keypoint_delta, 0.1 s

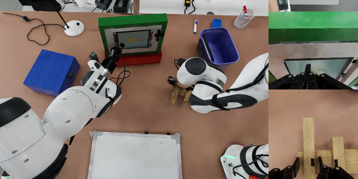R 252 860 370, 9 98 20, 92 -1 -39, 45. L -60 742 559, 49 -5 87, -2 -100 -4, 1. Camera 927, 1 93 38, 100 -1 0

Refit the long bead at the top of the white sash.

R500499501496501501504501498 L500500500500504500500495500
